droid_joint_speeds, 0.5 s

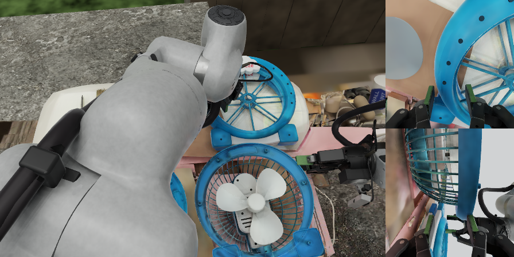R joints -32 42 2 -120 63 86 101, 453 -261 123, 7 100 -6, -15 6 99, 49. L joints -36 42 7 -86 -5 129 -47, 629 -77 126, 4 0 -100, 37 -93 1, 47. Camera 126 37 892, 51 -5 -86, -10 -99 0

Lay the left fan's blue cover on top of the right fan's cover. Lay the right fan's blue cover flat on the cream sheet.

[0.00, 0.00, -0.01, 0.00, 0.00, 0.00, 0.00, 0.42, -0.01, -0.54, 0.11, -0.64, -0.02, 0.08, -0.35, 0.36]
